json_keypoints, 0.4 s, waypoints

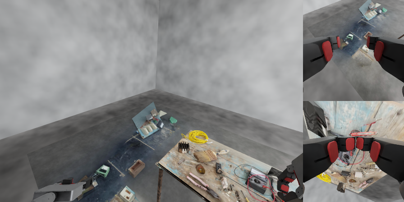R 601 -766 67, 24 0 -97, -88 42 -22, 2. L 702 437 -8, 74 4 -67, 2 -100 -3, 106. Base. Camera 121 1 824, 92 -2 -40, 0 -100 3
{"right": {"points": [571.6, -765.9, 183.5, 610.6, -770.3, 69.6, 591.1, -761.0, 64.7]}, "left": {"points": [613.7, 432.2, 72.6, 703.8, 373.9, -10.2, 700.8, 499.8, -6.2]}, "base": [0.0, 0.0, 0.000]}

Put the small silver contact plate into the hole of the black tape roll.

{"right": {"points": [570.6, -767.8, 177.3, 609.3, -772.0, 63.2, 590.5, -762.9, 58.5]}, "left": {"points": [613.7, 432.4, 72.7, 703.8, 374.1, -10.1, 700.9, 500.0, -6.0]}}
